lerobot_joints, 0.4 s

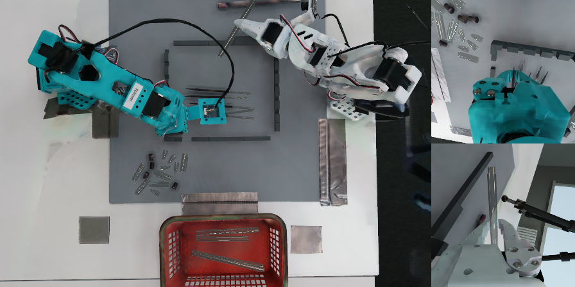R joints 31 -33 91 -36 3, 100 -37 69, 43 82 -38, 17 34 92, 9. L joints 30 -17 39 56 -54, -83 57 42, -9 -17 -98, 98 17 -12, 1. Camera -117 -19 865, 1 2 -100, 5 -100 -2
{"right_j1.pos": 30.6, "right_j2.pos": -32.7, "right_j3.pos": 91.0, "right_j4.pos": -36.0, "right_j5.pos": 3.1, "right_grip.pos": 8, "left_j1.pos": 30.3, "left_j2.pos": -16.8, "left_j3.pos": 38.8, "left_j4.pos": 55.9, "left_j5.pos": -54.1, "left_grip.pos": 1}

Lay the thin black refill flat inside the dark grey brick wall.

{"right_j1.pos": 30.6, "right_j2.pos": -32.7, "right_j3.pos": 91.0, "right_j4.pos": -36.0, "right_j5.pos": 3.1, "right_grip.pos": 0, "left_j1.pos": 28.7, "left_j2.pos": -0.8, "left_j3.pos": 24.8, "left_j4.pos": 64.5, "left_j5.pos": -67.6, "left_grip.pos": 0}
